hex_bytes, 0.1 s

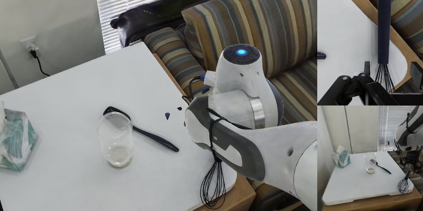R 171 849 488, 4 100 0, 96 -4 -29, 62. Camera 929, 0 81 59, 100 0 0

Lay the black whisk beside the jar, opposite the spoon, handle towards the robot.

8008008007FB7FA8014C2
